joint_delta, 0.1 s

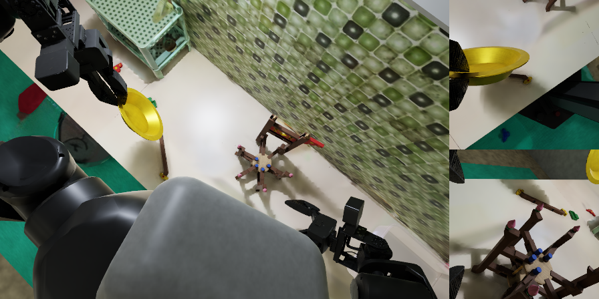R joints 10 -52 4 -136 -36 65 62, 207 -112 148, -21 79 -57, 79 -21 -58, 92. L joints 112 49 110 -138 26 -25 -84, 142 355 314, -18 -30 -94, -84 54 -1, 6. Camera 160 37 851, 11 10 -99, 67 -74 0

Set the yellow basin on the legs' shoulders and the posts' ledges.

L494606478541534409500494
